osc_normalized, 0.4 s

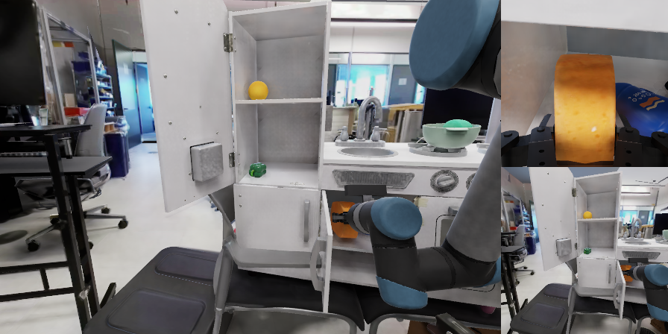R 757 -67 79, 83 -34 -45, -38 -93 -1, 37. Camera 212 401 415, 92 -29 -25, -30 -95 -3

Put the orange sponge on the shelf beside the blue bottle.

[0.034, -0.013, -0.019, -0.021, -0.068, 0.019, 1.00]
